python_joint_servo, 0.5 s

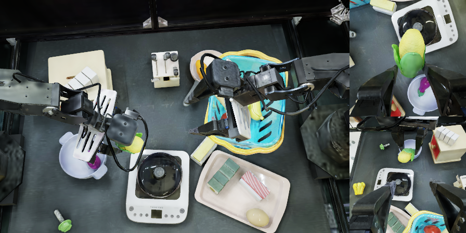R joints -1 -25 35 2 23 -1, 0 -66 274, -1 83 -56, 100 0 -1, 56. L joints 2 -10 27 -4 47 28, 2 91 171, -6 -42 -91, -91 40 -13, 41. Camera -264 -16 890, 40 -2 -92, -8 -100 -1
right.servo_j([-0.021, -0.428, 0.605, 0.027, 0.406, -0.014])
right.gripper.move(0.056)
left.servo_j([0.029, -0.177, 0.476, -0.072, 0.815, 0.488])
left.gripper.move(0.041)

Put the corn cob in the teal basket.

right.servo_j([-0.008, -0.426, 0.585, 0.014, 0.367, -0.010])
right.gripper.move(0.057)
left.servo_j([0.022, -0.182, 0.500, -0.083, 0.455, 0.233])
left.gripper.move(0.035)
